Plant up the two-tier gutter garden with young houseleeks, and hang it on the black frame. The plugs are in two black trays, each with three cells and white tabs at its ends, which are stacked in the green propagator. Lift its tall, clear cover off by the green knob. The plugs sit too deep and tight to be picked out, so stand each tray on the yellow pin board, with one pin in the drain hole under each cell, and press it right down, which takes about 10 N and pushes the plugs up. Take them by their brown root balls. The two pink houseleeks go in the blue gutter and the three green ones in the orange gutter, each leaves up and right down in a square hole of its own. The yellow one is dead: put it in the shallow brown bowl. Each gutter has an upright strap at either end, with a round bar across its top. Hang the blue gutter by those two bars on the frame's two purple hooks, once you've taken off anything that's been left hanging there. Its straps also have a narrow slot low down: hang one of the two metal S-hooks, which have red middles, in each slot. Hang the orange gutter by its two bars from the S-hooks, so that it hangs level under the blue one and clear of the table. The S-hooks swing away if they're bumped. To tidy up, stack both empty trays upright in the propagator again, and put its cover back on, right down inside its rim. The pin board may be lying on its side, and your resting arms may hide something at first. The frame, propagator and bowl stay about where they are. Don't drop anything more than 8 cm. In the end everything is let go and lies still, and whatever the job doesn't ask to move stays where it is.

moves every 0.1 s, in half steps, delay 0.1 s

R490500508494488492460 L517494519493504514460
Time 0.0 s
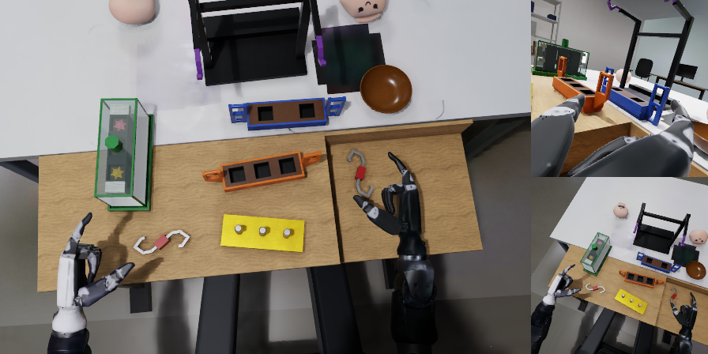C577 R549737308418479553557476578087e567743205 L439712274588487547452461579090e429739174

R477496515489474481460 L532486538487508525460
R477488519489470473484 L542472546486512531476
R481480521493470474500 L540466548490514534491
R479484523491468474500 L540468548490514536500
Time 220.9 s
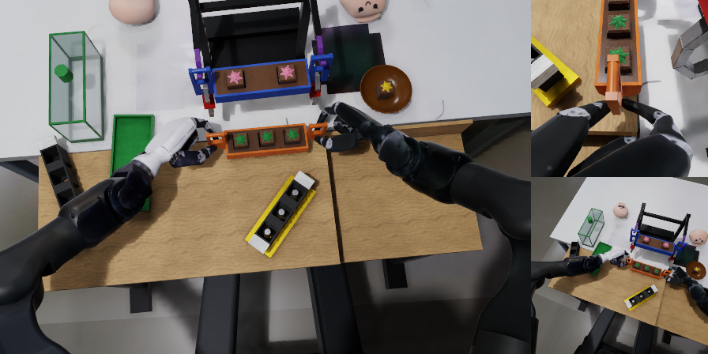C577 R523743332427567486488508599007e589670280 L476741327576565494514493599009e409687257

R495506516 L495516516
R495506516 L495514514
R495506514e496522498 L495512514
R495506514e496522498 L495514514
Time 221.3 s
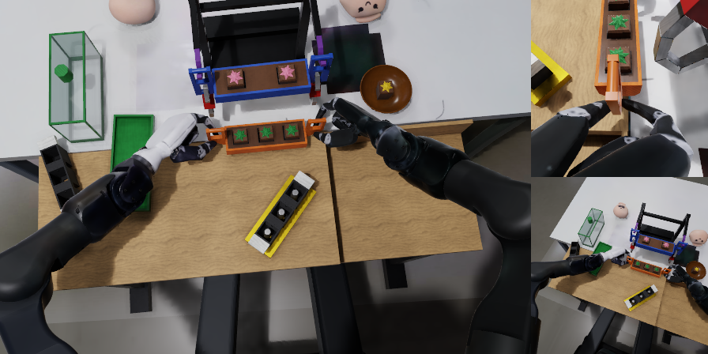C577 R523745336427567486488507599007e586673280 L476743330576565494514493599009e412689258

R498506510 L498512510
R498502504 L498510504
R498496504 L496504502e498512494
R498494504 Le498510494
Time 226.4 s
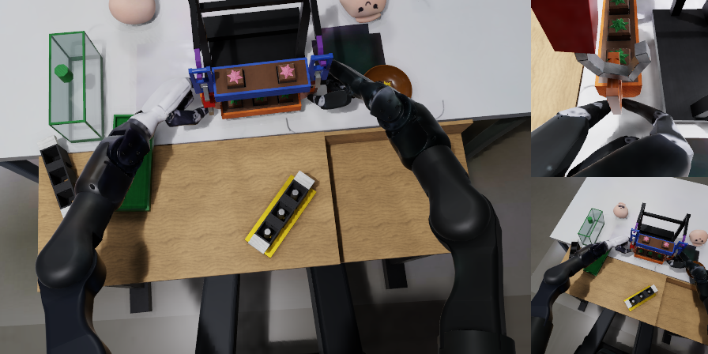C577 R520742354426566489487502599007e571685281 L473742348575566498514488598008e427697264

R502524498 L502522500
R502524498 L502522500
R500518498 L500516500
R500512496 L500510498e506512496
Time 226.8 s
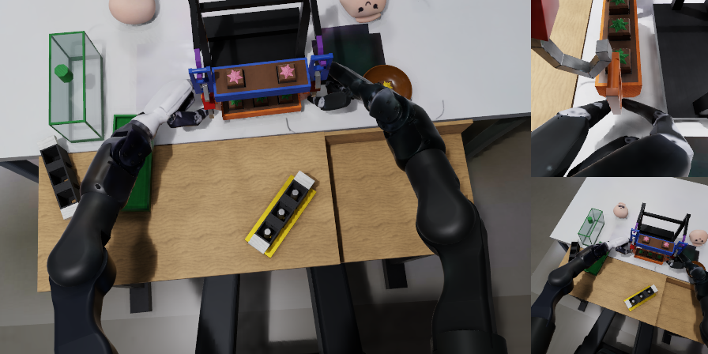C577 R520745354426566489487502599007e567689280 L473745348575566498514488598008e431699264

R502508496 L500506498e502510496
R502506498 L500508498
R502506498 L502506498
R502504498 L500504500
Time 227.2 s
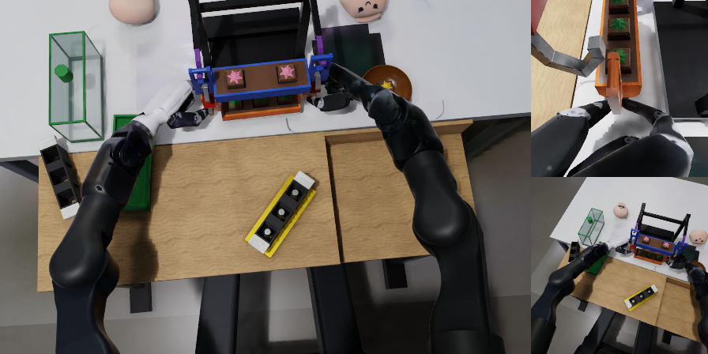C577 R520746354426566489487502599007e566690280 L473746348575566497514488598008e431700264

R502504498
hold
hold
hold
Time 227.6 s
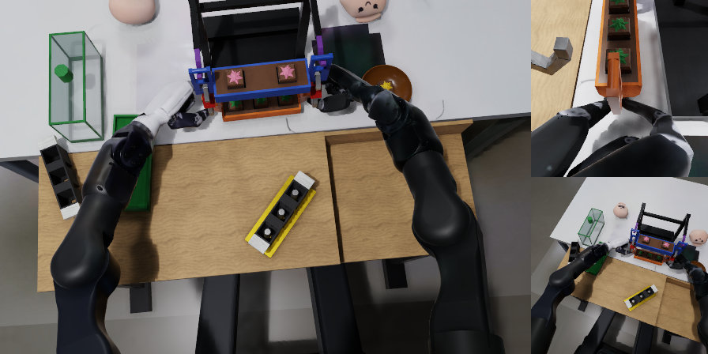C577 R520747354426566488487503599007e566690280 L473747348575566497514489598008e432700264

hold
hold
hold
hold
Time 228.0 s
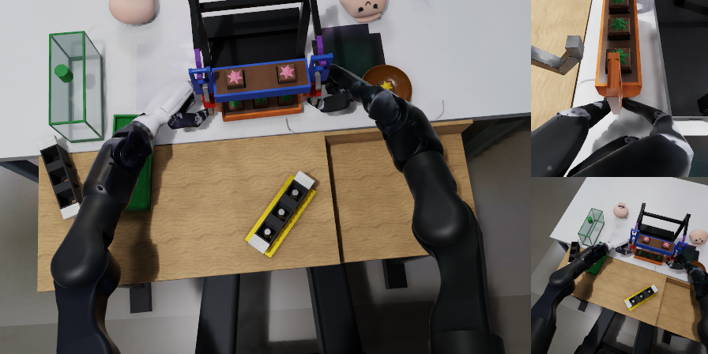C577 R520747354426566488487503599007e566690280 L473747348575566497514489598008e432700264

hold
R500480504500502500497 L502480508500502502496
R502462508500504500497 L501462514
R503442512 L501444516
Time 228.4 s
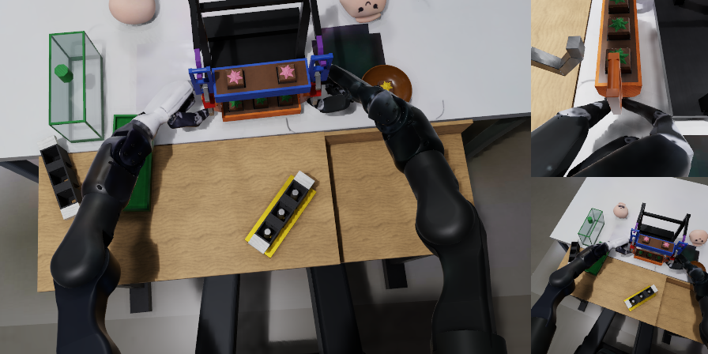C577 R520746354426566489488504599007e568688280 L473746348574567496514490598008e431699264

R501432514 L501438514
R498448508 L498452506
R496464502 L496468500
R496480494 L498482494
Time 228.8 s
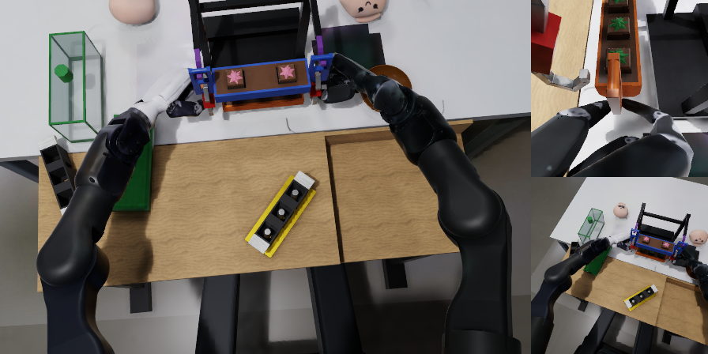C577 R521738355426567490489503599007e573680282 L474737350574567496515490598008e428695265

R499490488 L499492488
R499494484 L501496484
R499496488 L499498488e487512487
R498496494 L498498494e494512492
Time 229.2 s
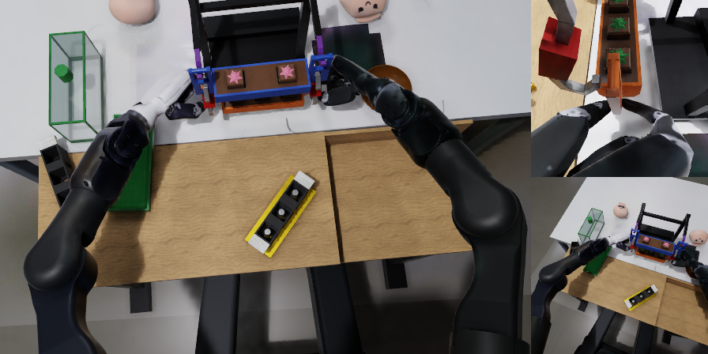C577 R521736353426566490489503599007e577678282 L474736348574567496515490598008e425695264

R498496498 L500502496
hold
hold
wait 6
R496502496 L498500494
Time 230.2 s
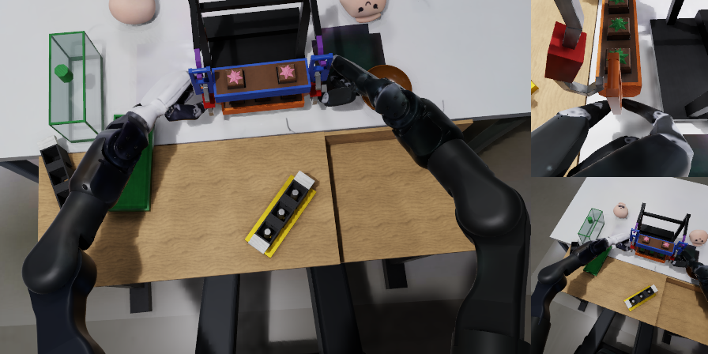C577 R521736353426566490489503599007e577677282 L474735347574567496515489598008e424696263

R494502494500496500497 L497502488500498500496
R494502490 L497502486
R497500488 L497502484
R501500478 L501500476
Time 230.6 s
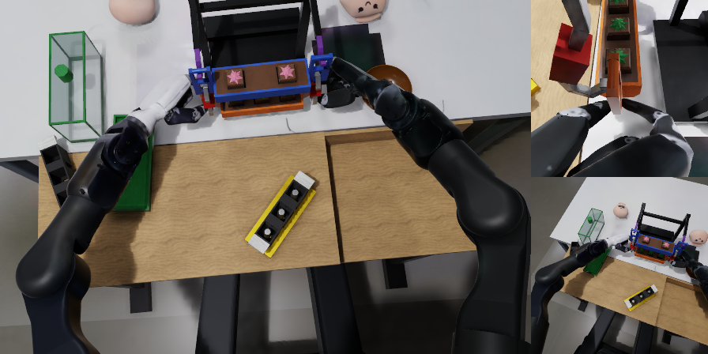C577 R521736352426566489488503599007e578677282 L473735346574567497513489599008e422696261

R503500472 L503500470
R507500476 L501502474
R505502482 L501504480
R503510488 L501512488
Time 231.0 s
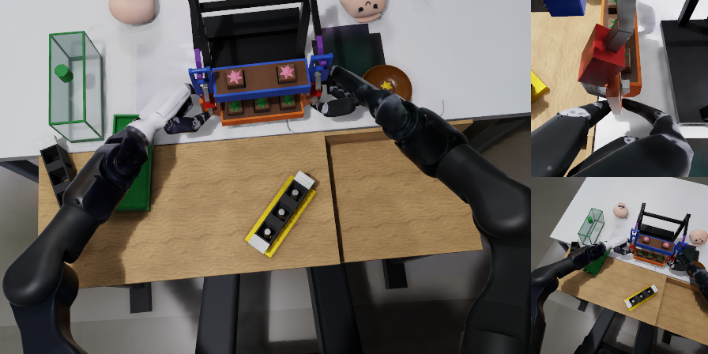C577 R521736347426566489488503599007e582675281 L474735341574567497513489599008e417697258

R500516494 L500516494
R500518496 L500516496
R500520498 L500516498
R502520500 L502518500
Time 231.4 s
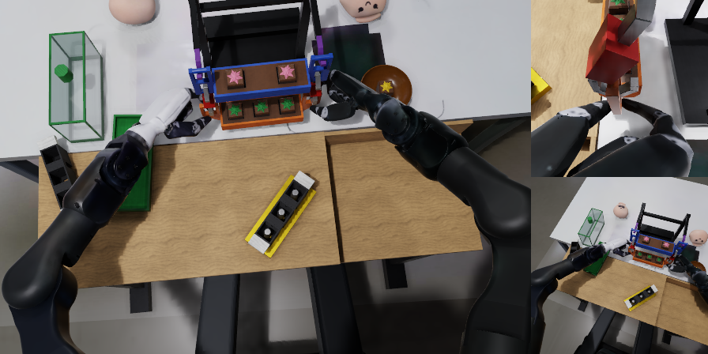C577 R520738346426566489487503599007e583676281 L473737340575567497513489598008e416698257

R502522498 L502520500
R504522498 L502520498
R502518498 L502516498
R502512498 L502510500
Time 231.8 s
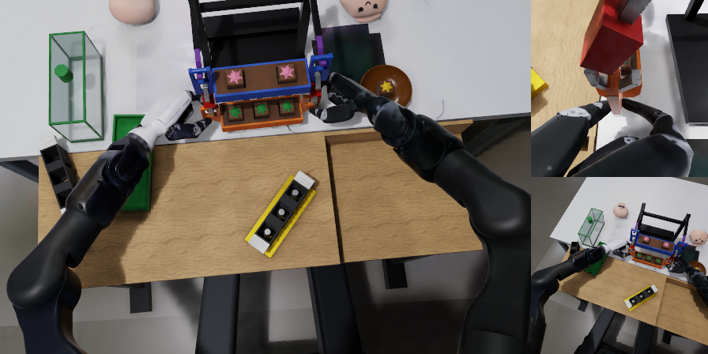C577 R520740346426566489487503599007e582678281 L473740340575567497513489598008e417699257

R502508500 L502504500
R502506500
R502504500
R502504500
R502504500
R502504500
hold
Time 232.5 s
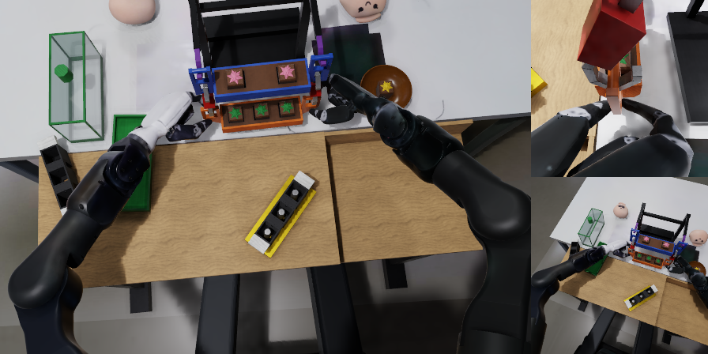C577 R521741346426566489487503599007e582678281 L473741340574567497513489598008e418700257

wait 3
R500500500500500500540 L500500500500500500540
R500500500500500500540 L500500500500500500540
R500500498500500500526 L500500500500500500540
R496500496498498500508 L500500500500500500540
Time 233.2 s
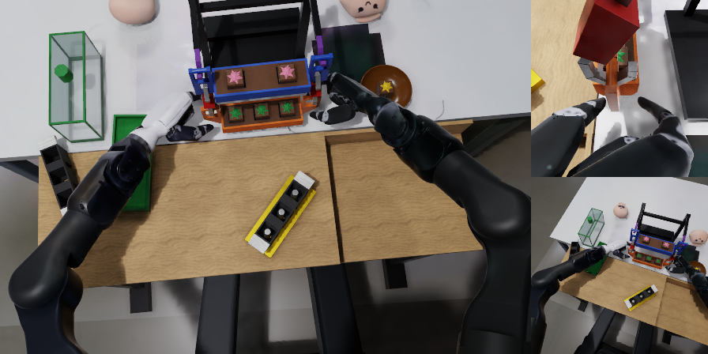C577 R521741347426566490488502599036e582678281 L473741340574567497514489598041e418700257

R496500496498498500505 L500500500500500500529
R496502496 L500500500500500500513
R498502498 L500500500500500500505
hold
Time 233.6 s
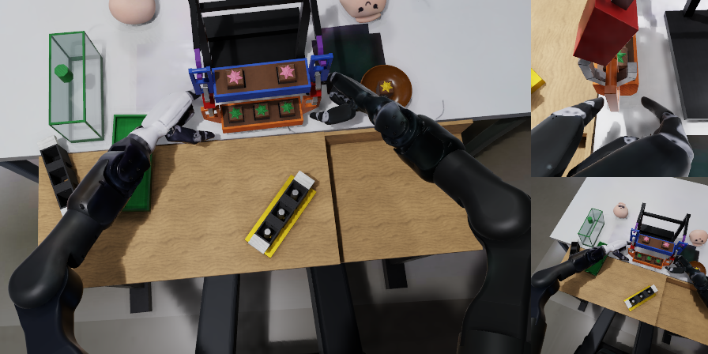C577 R521741347426566490488502599040e582678281 L473741340574567497514489598072e418700257

hold
hold
R508486500 L490484500
R518472501 L482468499
R528456503 L466458496502500500500
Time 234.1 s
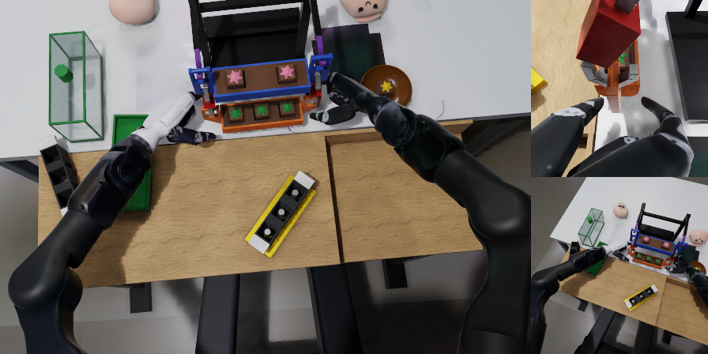C577 R521741346426566489487502599040e582678281 L474741339575567496515489598072e418700257

R538450506 L454452496504498502500
R552462500 L443464475510500504500
R564478497 L436476457514504509500
R564490495 L432490453514504509500
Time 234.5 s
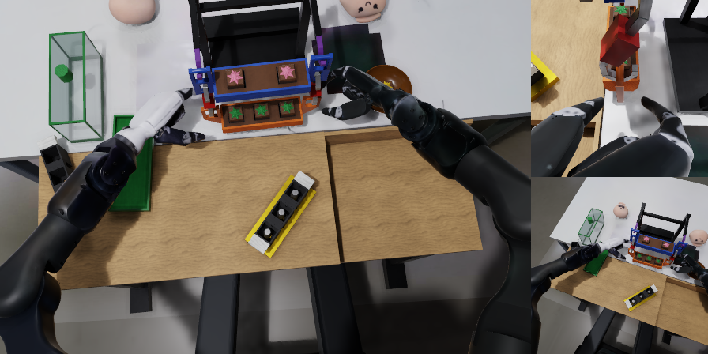C577 R528733346426566489487502599040e589671280 L469732335574568497518485597072e410695254

R569494485 L438498455516504509500
R575494476 L450500454518506511500
R581492474 L458500450518508511500
R580484468e572486459 L470500459520510511500
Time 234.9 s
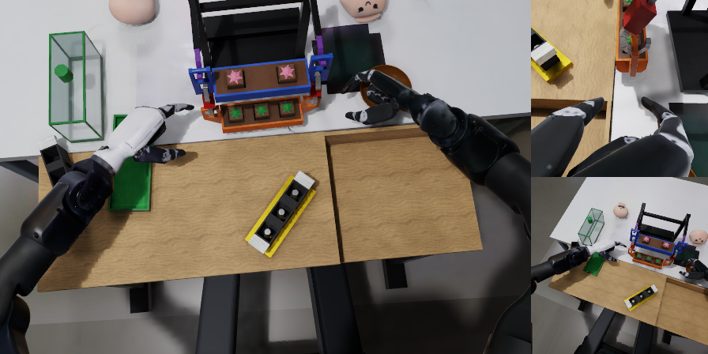C577 R539731343426566489487502599040e598668276 L462730326569572501526474593072e400694246

R572478457e574482455 L482502467520510511500
R570480453 L491502470520508511500
R568478451 L499500472520510509500
R560472449 L503500474520510509500
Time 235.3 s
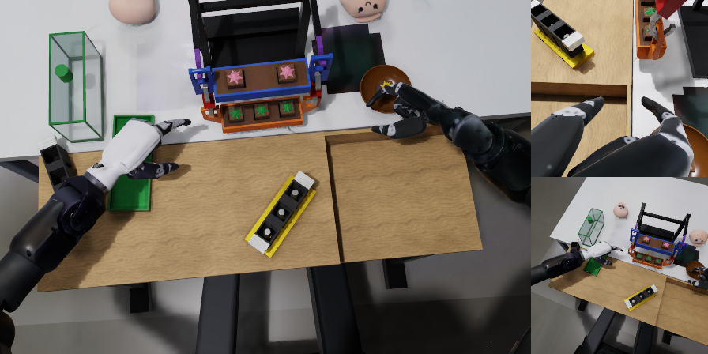C577 R550727334425566488486502599040e610665268 L460730320564577507536463586072e396693241

R559472445 L505502478520510511500
R557468447 L509502478520510511500
R557466447 L511500480520510509500
R555466447 L515500483520510509500
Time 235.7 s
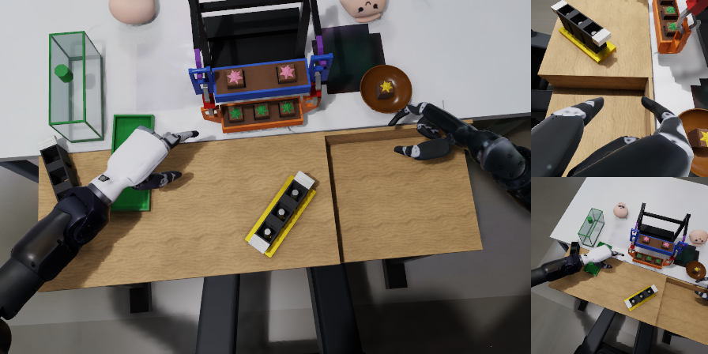C577 R558722323425566488486503599040e620658259 L463730316558580513546454576072e395694239

R555466447 L517500483520512509500
R553466444 L519500483520512509500
R551466444e545476428 L521500485520510509500
R536476468e530488451 L527500481523514511500
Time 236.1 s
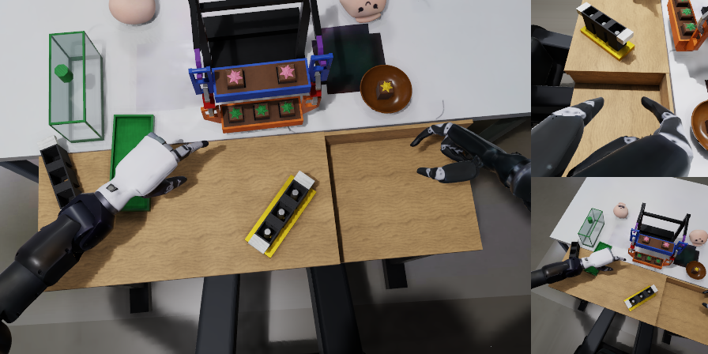C577 R565717313426566487486503599040e628653250 L466730313554582520555448565072e395694238

R525496485 L533500478527516511500
R512506495 L535500478529518511500
R502504496 L537500476529518511500
R500504498 L537498478529518513500
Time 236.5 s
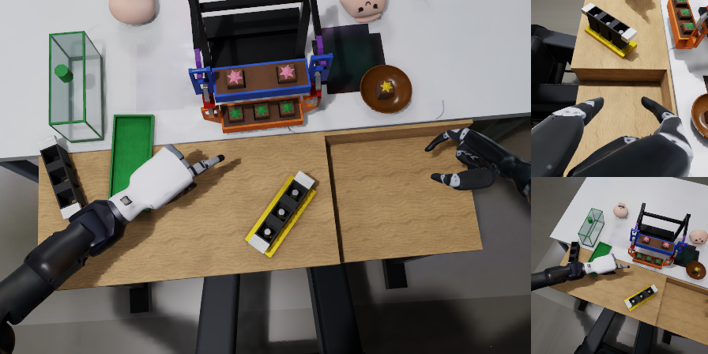C577 R570713310426566490488501599040e631651244 L473730308548582531569443544072e396696238

R500504498 L537496478529518513500e505490514
L537494478529518511500e507488516
L537488480533518512500
L537486482533518512500
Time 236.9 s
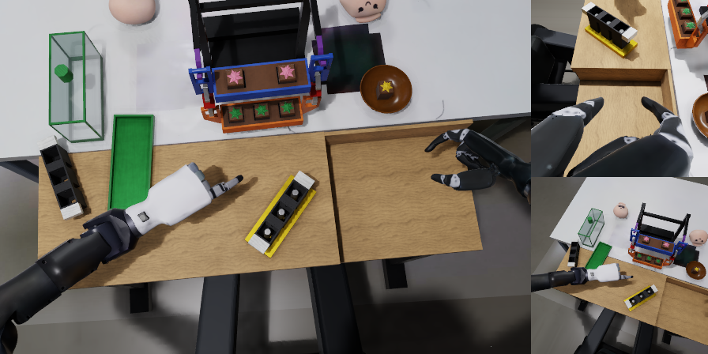C577 R570714310426566490488501599040e631651244 L479732302544579542580444523072e397696240

L539492480531518514500
L539494478529520513500
L539492478529520511500
L539492480531518512500
